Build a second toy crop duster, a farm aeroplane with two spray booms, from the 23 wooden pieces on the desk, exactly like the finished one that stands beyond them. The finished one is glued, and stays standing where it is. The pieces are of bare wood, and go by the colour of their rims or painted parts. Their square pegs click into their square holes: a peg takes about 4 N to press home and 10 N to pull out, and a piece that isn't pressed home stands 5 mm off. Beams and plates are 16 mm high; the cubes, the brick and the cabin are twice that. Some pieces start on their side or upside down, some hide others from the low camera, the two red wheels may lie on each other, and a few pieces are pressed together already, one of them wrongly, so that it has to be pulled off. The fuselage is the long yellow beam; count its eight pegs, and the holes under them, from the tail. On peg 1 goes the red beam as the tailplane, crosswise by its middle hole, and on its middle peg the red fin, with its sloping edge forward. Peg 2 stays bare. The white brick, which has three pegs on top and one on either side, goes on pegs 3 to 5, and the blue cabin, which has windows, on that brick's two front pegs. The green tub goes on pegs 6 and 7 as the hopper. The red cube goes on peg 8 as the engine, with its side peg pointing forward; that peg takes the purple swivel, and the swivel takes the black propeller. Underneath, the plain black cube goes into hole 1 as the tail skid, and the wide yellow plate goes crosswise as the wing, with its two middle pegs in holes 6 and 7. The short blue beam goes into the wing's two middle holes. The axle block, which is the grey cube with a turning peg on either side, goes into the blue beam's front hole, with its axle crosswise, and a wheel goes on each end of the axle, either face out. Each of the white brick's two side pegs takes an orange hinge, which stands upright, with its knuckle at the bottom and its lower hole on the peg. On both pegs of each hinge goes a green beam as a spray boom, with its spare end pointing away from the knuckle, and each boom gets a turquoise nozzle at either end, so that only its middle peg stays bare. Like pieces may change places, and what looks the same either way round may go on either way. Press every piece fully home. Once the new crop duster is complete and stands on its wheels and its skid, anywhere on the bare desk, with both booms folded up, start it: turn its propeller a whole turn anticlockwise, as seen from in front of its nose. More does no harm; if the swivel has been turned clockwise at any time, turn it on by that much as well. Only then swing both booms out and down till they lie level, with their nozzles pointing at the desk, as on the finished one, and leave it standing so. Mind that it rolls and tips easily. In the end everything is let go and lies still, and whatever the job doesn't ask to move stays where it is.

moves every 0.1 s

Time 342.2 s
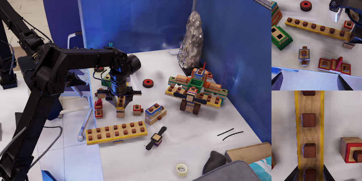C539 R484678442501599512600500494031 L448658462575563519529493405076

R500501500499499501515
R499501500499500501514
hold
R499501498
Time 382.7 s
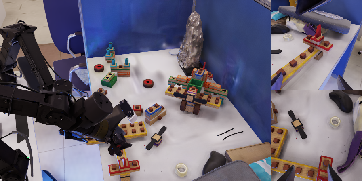C539 R493651377564571529541500409045 L467665394572518433432501427077

R522495526500483499500
R516496520500487499500
R516499521500486498500
R522501524500483498500
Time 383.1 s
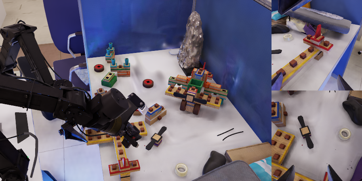C539 R501651385557572540557500418045 L467665394572518433432501427077

R517502520501486499500
R516507519501487498500
R519513522501486498500
R517514521500486498500
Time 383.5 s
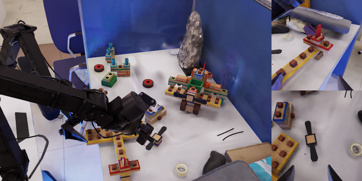C539 R508656391549572549570501428045 L467665394572518433432501427077

R513518517501489498500
R512522514501490497500
R511527513501491498500
R506517510501494498500
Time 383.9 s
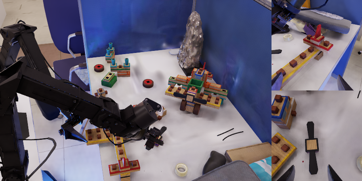C539 R512665395545572553576501435045 L467665394572518433432501427077

R504513508501495498500
R504512507501496498500
R503514506501496499500
R502512506501496499500
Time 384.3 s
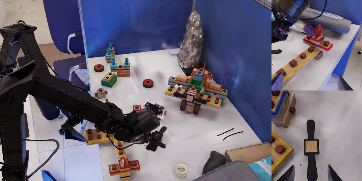C539 R513671397543572555579500438045 L467665394572518433432501427077

R502508505502497499500
R501507505502497499500
R501506505501497499500
R501506504
